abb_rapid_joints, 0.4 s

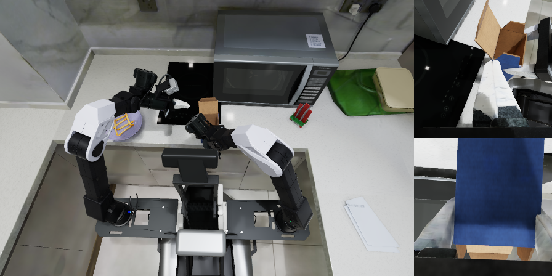R joints 53 122 -71 3 -34 -142, 348 -13 110, 75 6 -65, -7 100 0, 81. L joints -19 113 -77 7 -48 32, 373 82 215, 24 -83 -50, -96 -28 1, 0. Camera -147 -36 888, 49 3 -87, 4 -100 -2
T_ROB_R: MoveAbsJ [53.0,122.0,-71.2,2.8,-34.2,-142.3], vmax, fine, tool0;
T_ROB_R: g_MoveTo 81.0;
T_ROB_L: MoveAbsJ [-18.7,113.4,-76.6,7.0,-48.0,31.5], vmax, fine, tool0;
T_ROB_L: g_MoveTo 0.0;

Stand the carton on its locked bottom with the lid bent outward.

T_ROB_R: g_MoveTo 68.0;
T_ROB_L: MoveAbsJ [-17.1,112.7,-76.8,8.9,-49.3,33.2], vmax, fine, tool0;
